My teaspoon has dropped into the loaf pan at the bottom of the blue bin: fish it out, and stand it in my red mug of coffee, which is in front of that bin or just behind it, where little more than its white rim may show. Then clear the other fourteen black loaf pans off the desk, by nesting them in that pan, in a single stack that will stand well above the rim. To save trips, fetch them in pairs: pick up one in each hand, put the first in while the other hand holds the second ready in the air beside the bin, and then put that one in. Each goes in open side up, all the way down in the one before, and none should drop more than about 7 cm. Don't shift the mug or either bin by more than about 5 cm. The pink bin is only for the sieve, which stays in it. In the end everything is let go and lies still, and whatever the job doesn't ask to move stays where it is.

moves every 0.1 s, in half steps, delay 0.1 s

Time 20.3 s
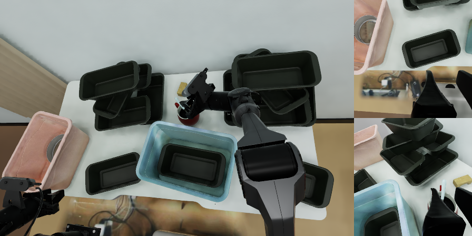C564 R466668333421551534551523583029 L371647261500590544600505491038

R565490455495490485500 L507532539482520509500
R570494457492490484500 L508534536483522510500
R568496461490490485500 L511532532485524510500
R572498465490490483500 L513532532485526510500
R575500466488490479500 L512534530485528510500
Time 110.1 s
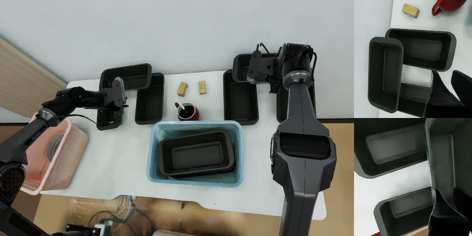C564 R538680354492594532529471591023 L407669340526591533510531406023

L461524543496502495500
L457528549496504495500
L464524537496502495500
L464524537496502495500
L463526542496502495500
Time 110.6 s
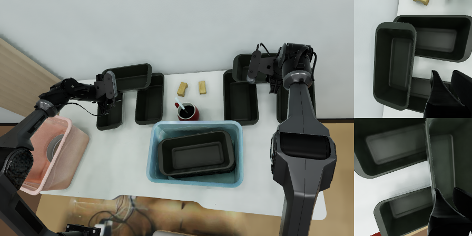C564 R538680354492594532529471591023 L397673350527591532510531405023

L463528547497502495500
L468526535496502495500
L474524528496502495500
L481520525496502495500
L484516523497502495500
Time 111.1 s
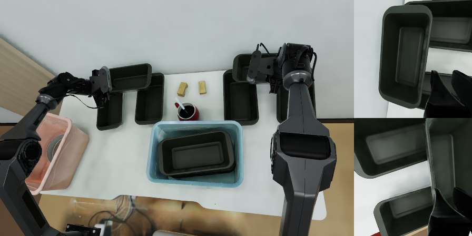C564 R538680354492594532529471591023 L388677359528590533510531405023

L486516518496502495500
L491514513496502495500
L494512510496502495500
L495512509
L497512508
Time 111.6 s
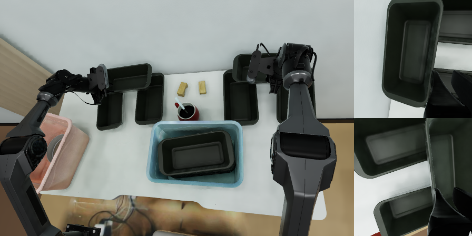C564 R538680354492594532529471591023 L384679363529590532511530405023

L497512508
L499510507
L501508502
L505508497
L507506497
